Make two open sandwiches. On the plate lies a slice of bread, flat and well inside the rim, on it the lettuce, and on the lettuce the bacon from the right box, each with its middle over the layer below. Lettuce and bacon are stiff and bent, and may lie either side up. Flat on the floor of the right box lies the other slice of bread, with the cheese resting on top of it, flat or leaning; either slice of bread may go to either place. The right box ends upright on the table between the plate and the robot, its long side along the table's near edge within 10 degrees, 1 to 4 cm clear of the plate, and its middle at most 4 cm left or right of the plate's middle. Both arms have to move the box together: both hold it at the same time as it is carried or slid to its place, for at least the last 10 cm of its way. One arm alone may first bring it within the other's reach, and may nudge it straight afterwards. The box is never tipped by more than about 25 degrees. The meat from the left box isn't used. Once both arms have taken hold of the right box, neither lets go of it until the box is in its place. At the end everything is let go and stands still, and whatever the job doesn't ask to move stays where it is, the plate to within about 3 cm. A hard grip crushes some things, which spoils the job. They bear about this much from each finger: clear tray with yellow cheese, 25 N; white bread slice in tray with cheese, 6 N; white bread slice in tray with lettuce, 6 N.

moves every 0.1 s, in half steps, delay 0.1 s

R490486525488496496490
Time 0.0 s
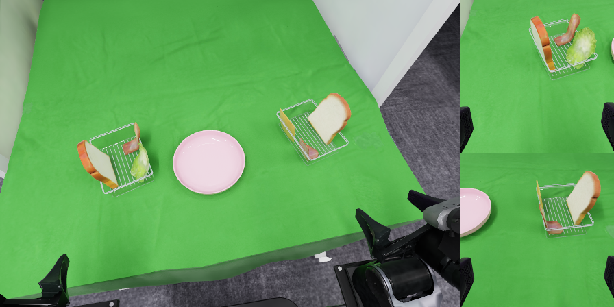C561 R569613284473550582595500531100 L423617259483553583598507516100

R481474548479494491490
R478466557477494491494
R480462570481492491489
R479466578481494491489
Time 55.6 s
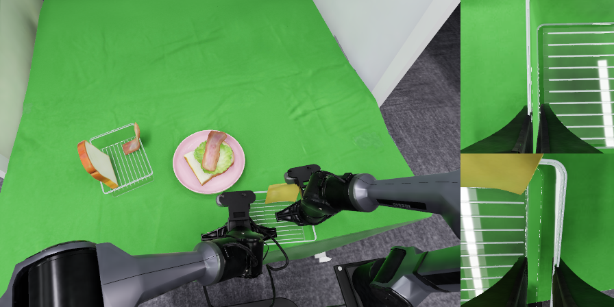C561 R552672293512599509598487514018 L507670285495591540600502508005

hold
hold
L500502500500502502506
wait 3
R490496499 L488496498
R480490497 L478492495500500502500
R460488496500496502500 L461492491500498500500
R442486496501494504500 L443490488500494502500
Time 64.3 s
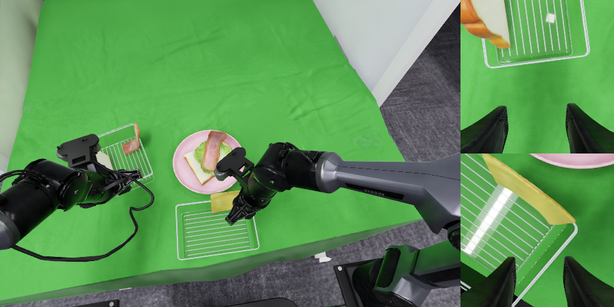C561 R512656296481598504566510574035 L435644304493593535593493535044

R494502511498480512500 L454490542499494496500
R494502513500478512500 L445490545499494496500
R494500517500474514500 L434486553499492496500
R496502514501482510500 L450490539499494496500
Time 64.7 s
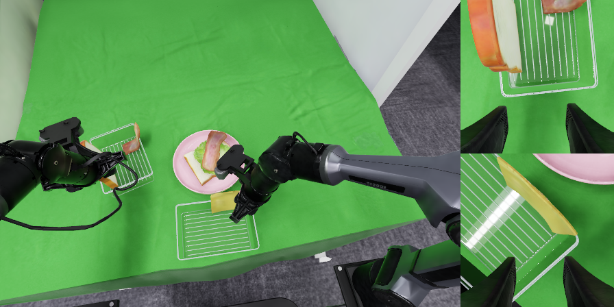C561 R512655298475597499555515582035 L427641312495593535592491538044

R494502513500480512500 L450490541499494496500
R494502515500480512500 L448492543499492496500
R494502517500478512500 L443490547499492496500
R494504517501482510500 L448492539499492496500
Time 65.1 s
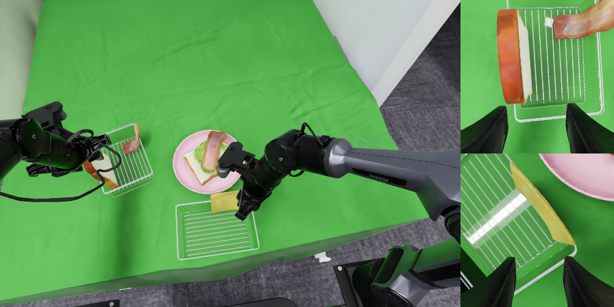C561 R511655299469595495544519588035 L419639319495594535590489542044

R491504519500474514500 L466498524499496496500
R491502523498466516500 L482504512
R491502523498460518500 L491506505
R489500521495456520500 L494506503
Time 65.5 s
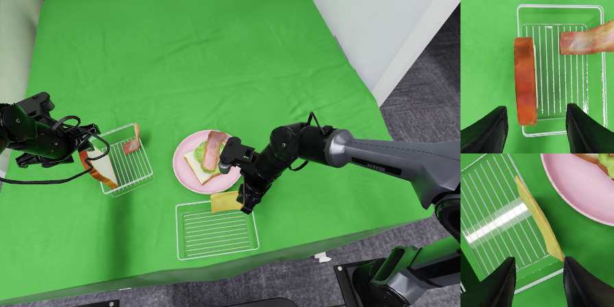C561 R509654303461592490526521594035 L416638321497594534590488542044

R494504513496470514500 L493506505
R494504511496474512500 L495506503
R494504511496474512500 L497504504
R496504514496474512500
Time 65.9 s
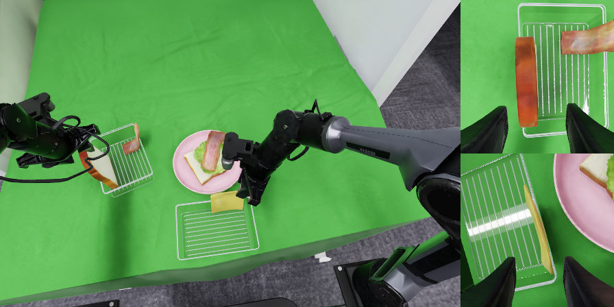C561 R508653305457588482507524597035 L415639321497594533589488543044

R496504514496472514500
R496502514496472514500
R494502513496472514500
R497504508495482507500
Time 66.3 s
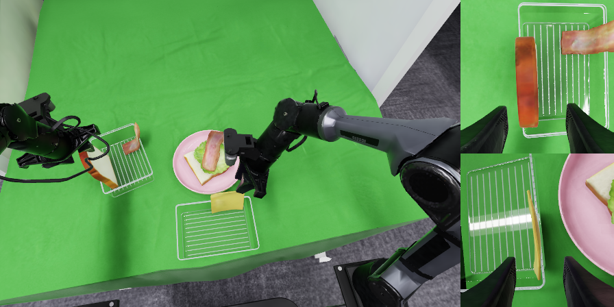C561 R507652308453585474489524596035 L415639321497594533589488543044

R500506502495492503500
R502508500
R502508500
R502508500
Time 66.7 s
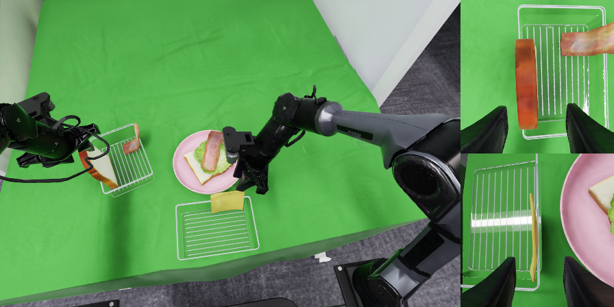C561 R506652308453584472485524596035 L415639322497594534589488543044

R502508500
R502506500
R500504500
hold
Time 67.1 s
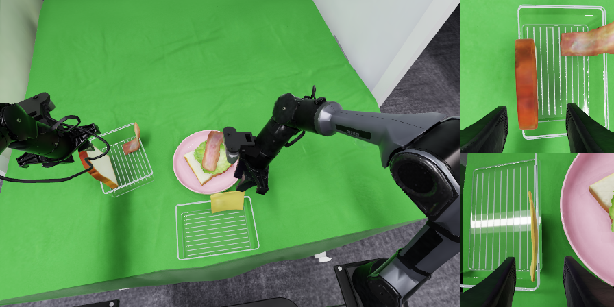C561 R507653308453583471486526596035 L415639322497594534589488543044

hold
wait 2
R491516491 L493514505
R484528484 L489528509500498500500
R486528486 L489528509
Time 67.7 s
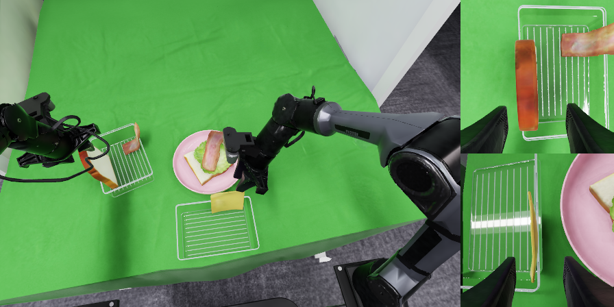C561 R506654308453583470486526595035 L414640323497594534589487544044

R486532484500500498490 L491530507
R488530488502500498490 L495530505
R488530488502500498494 L497530506
R491522491 L500522502
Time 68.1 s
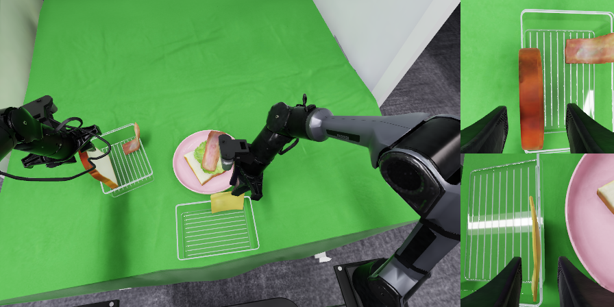C561 R503658306453583470485526595026 L413644324496594535589487544044

R493520491502500500492 L500518500498500502490
R493520491500500500492 L500518500498500502490
R493522491 L500522502498500500495
R493522491 L498524502
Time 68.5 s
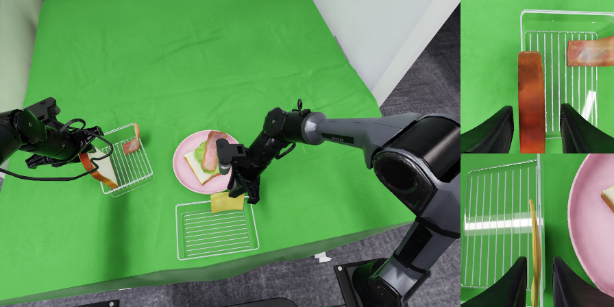C561 R502661305453583470485526595019 L413647325496594534589487545035

R493522491 L498522500
R497516494 L500516498
R499512494502500498487 L503510496498502502482
R501508496502500498487 L503506496498502502482
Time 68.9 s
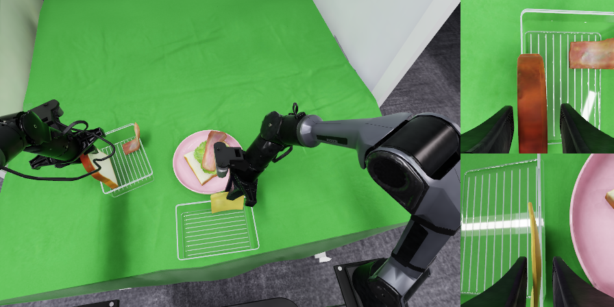C561 R501663305453583470485526595010 L413649326496594534588487545026

R503508496 L503506494498502500491
R503506496 L501506494
R503506496 L501506494
R503506496 L501504496
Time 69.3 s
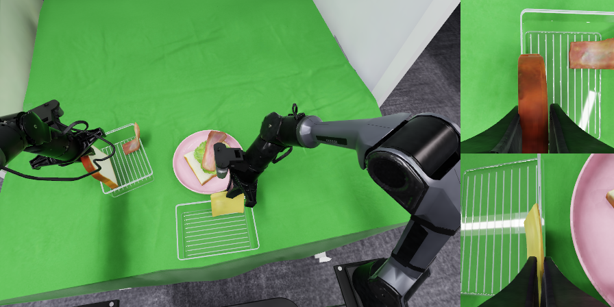C561 R501663304453583470485526595004 L413649326496594534589487545019

R502504498 L501504496
R501504496 L501504496
R501504496 L501504496
R501504496 L501504496
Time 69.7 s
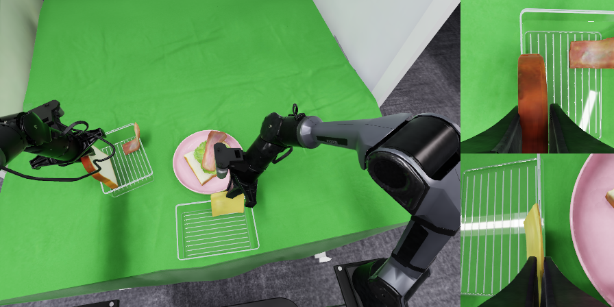C561 R501663304453583471485525596004 L413649326496594534589487544018

R503504496 L503502496
R501504496 L503502496
R501504496
R502504498
R502504498
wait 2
R499466494 L502462498
R497432492 L506424499
R505406491 L521394495
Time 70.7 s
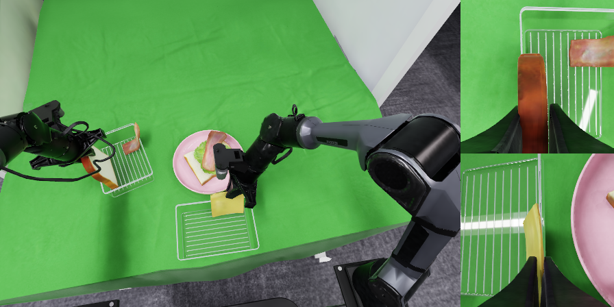C561 R501662303454584470485526595004 L413648324497595531589488545018

R510388497 L533376496506502501500
R525402508 L552390491510506499500
R539422513 L561410484508508497500
R546438517 L561430482508508497500
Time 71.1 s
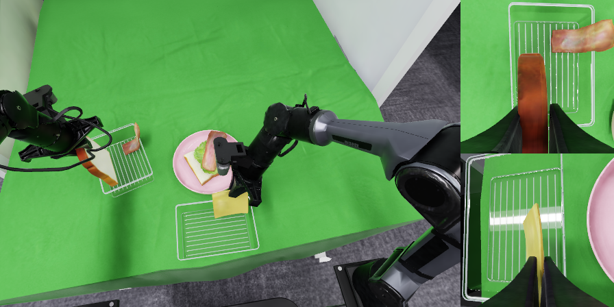C561 R504650301455584469485527595004 L421633321500595531589486543018

R560452518 L568446479508508497500
R572464518 L574456478511508495500
R582472518 L581466473509508495500
R584474518 L581482469507508495500
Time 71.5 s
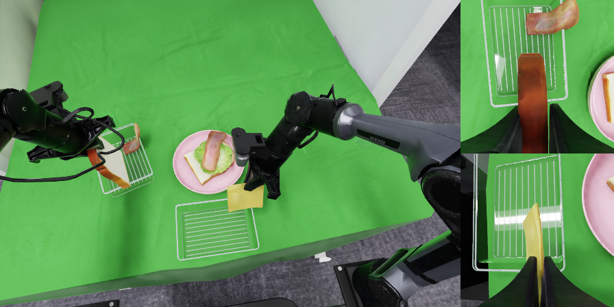C561 R515646303454583469486527595004 L432628317504595532591483538018

R584476518 L581490469507506493500
R584476518 L579496471507506493500
R561478513 L557490486511504495500
R535478509 L556490490513506496500
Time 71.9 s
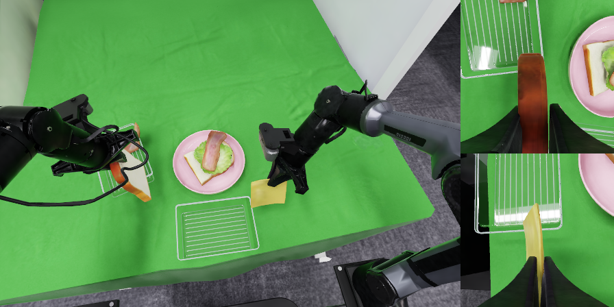C561 R528646306454583469486527595004 L445630310509595530591480536018

R513478506 L564492487513506494500
R505478505 L575496482513508494500
R505480505 L558492490511506495500
R505480505 L558490490513506494500
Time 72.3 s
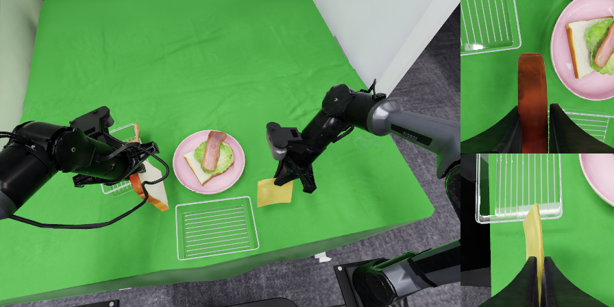C561 R529645306454583469485527595004 L456632305513594530592477532018

R503482505 L566492487513506494500
R501488506 L579494481513508492500
R499492506 L560490490511506493500
R499496506 L562488490511506491500
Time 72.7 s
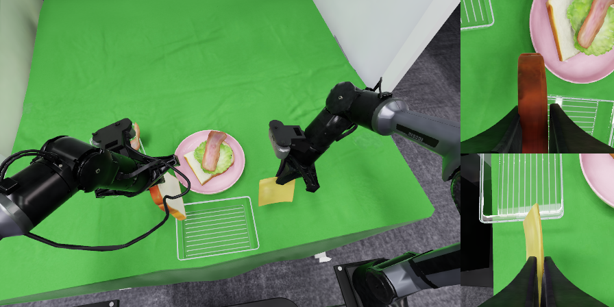C561 R529643306453583470485526595004 L466635300516594530592475529018

R499498504 L568488487513506492500
L582490479512508489500
L564488487511506491500
L566486487511506491500
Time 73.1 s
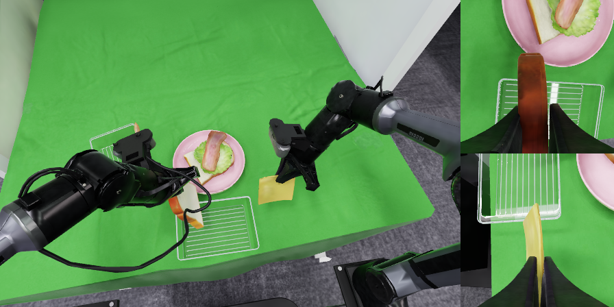C561 R529643306453583470485526595004 L476635295521593531592471525018

L573488486509506491500
L581490481509508491500
L568488489509506491500
L564484493509506491500
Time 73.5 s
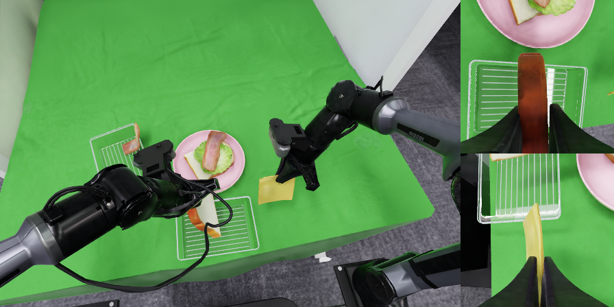C561 R529643306453583470485526595004 L486637290523592531593469522018

L559480498509506491500
L557478498511506491500
L550476501512506489500
L546476504510504489500
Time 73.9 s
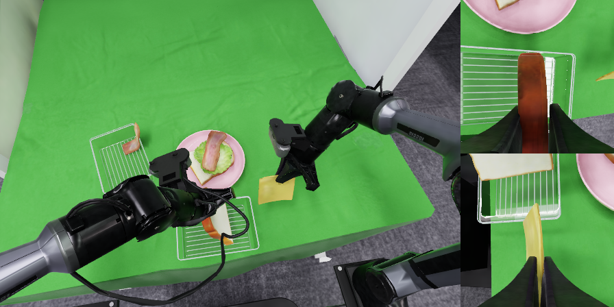C561 R529643306453583470485526595004 L492637287525592531593468520018

L541476508509504491500
L537476507509504491500
L535476507509504491500
L535476507509504491500
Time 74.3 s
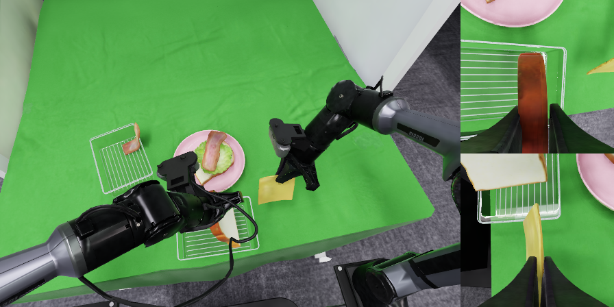C561 R529643306453583470485526595004 L495637286527591531592467519018

L537476507509504491500
L533476509509504491500
L527476512509504493500
L522476513509502493500
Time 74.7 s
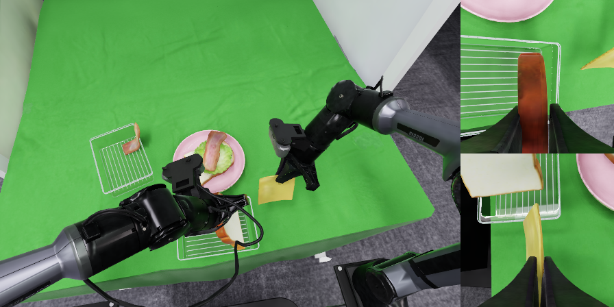C561 R529643306453583470485526595004 L498638285527591531592466518018

L520476513509502493500
L518476513509502493500
L518476513509502493500
L517480510507502495500
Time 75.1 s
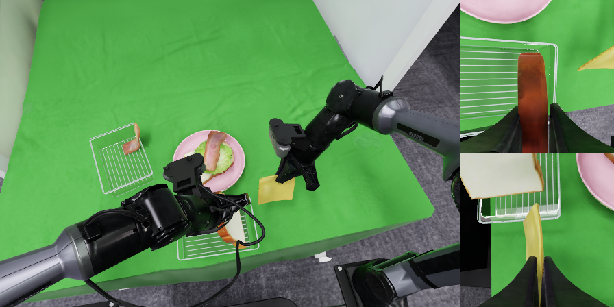C561 R529643306453583470485526595004 L499636286529590533592465517018

L511486508505502497500
L506494503
hold
hold
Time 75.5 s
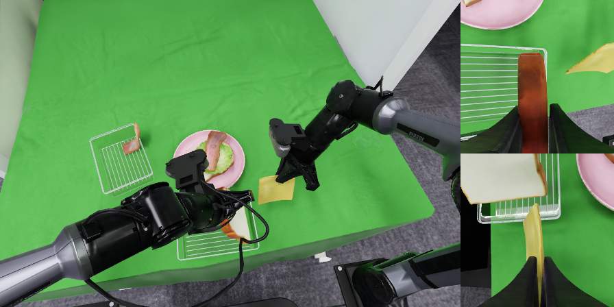C561 R529643306453583470485526595004 L500634287530589534591463516018

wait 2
L498510502500502500500
L497520504500506500500
L497536504500506500500
L494552501
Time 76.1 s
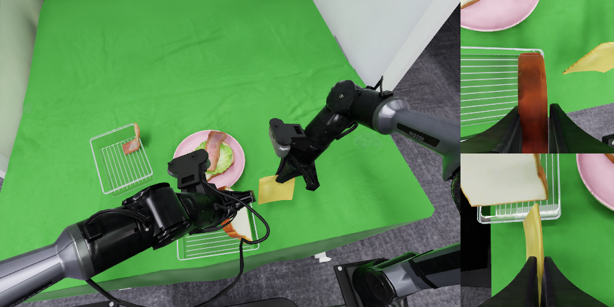C561 R529643306453583470485526595004 L501636288532588535592462512018

L492562499
L492562499
L492554499
L492546501
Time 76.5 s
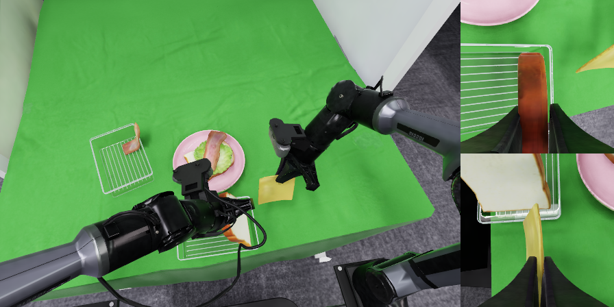C561 R529643306453583470485526595004 L501645287532589533592462511018

L484538500498498502513
L474532498500498502513
L464532497500498502520
L458534496498498502514
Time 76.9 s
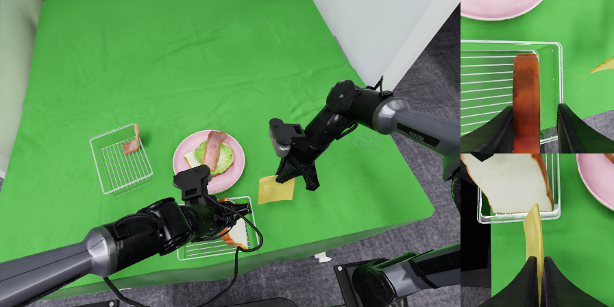C561 R529643306453583470485526595004 L499650287532589533592462512037

L456534496498498500510
L454532494
L455532492
L454534494
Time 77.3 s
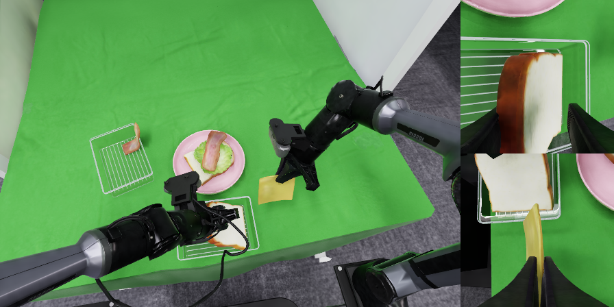C561 R529643306453583470485526595004 L493656286532589533592463511046

L454534494
L454532494
L455524492
L453516491
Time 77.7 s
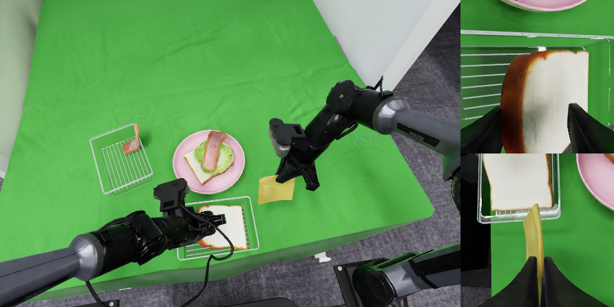C561 R529643306453583470485526595004 L486661285532589532592463511046

L450496493
L450478493
L449450491
L444434484
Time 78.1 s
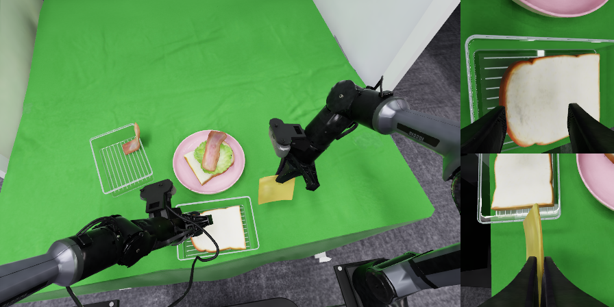C561 R529643306453583470485526595004 L480657285534588534591460511046

L456456484
L473478488
L489494492
L493496495
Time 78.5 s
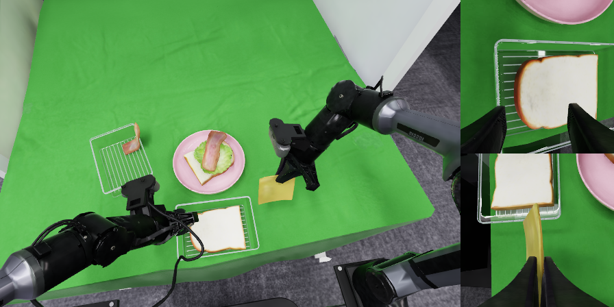C561 R529643306453583470485526595004 L475652283533588533591461513046

L494496497
L494498497
L496498497
hold
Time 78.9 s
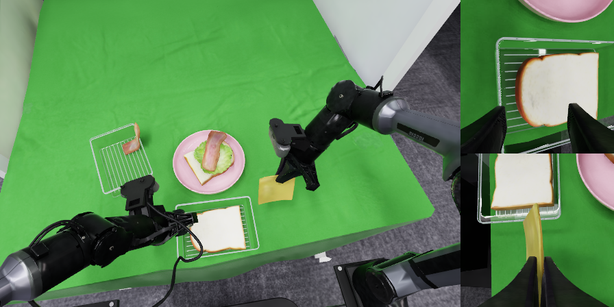C561 R529643306453583470485526595004 L475652283533589533591461512046

hold
hold
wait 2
R476504483500502498500 L488494498503510505506
R452506465 L478488495509520509506
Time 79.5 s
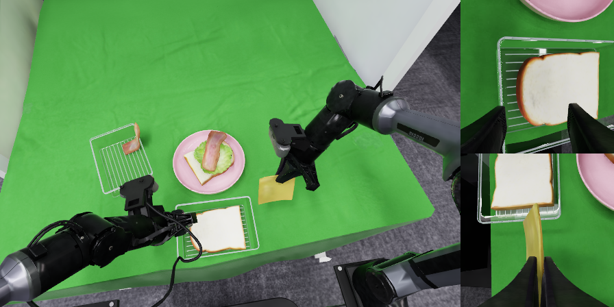C561 R529643306453583470485526595004 L474651283533589533592462511049

R438510455499504496500 L473484494509524511500
R432510450498506498500 L471486490509526511507
R428510450498506498500 L467486489508526513507
R430510454498506498500 L471486488509526511500
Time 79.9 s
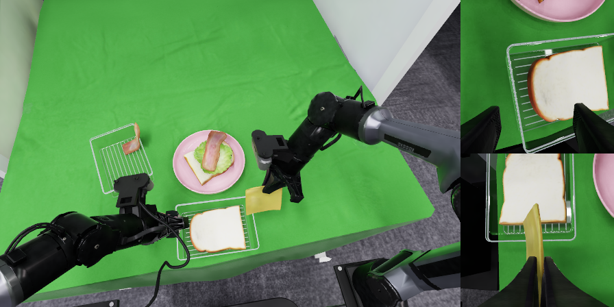C561 R519645298456584469484526595004 L470648283532589534594468495058

R428510452498506498500 L469488488507526511506
R428512452498508498500 L467488487506526513506
R430514452498508498500 L470490486507526511500
R430516452498508498500 L471488488509526511506
